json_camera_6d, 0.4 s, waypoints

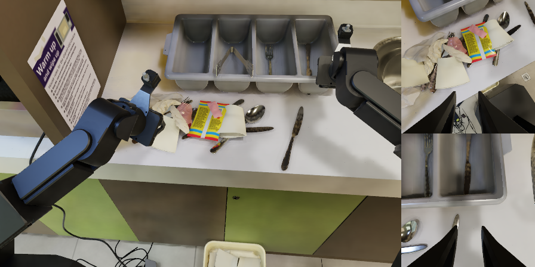R 322 -136 823, 8 3 100, 99 10 -8, 29. L -99 -22 732, 37 2 93, 84 42 -34, 29. Camera 1650, -4 -56 -83
{"right": {"position": [0.322, -0.136, 0.823], "rotation": [0.105, -0.994, 0.021, 0.991, 0.103, -0.084], "gripper": 0.029}, "left": {"position": [-0.099, -0.022, 0.732], "rotation": [0.397, -0.907, -0.139, 0.842, 0.421, -0.339], "gripper": 0.029}}

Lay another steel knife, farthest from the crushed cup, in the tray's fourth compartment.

{"right": {"position": [0.229, 0.013, 0.812], "rotation": [0.191, -0.962, 0.195, 0.974, 0.161, -0.159], "gripper": 0.030}, "left": {"position": [-0.099, -0.022, 0.732], "rotation": [0.397, -0.907, -0.141, 0.841, 0.422, -0.339], "gripper": 0.030}}
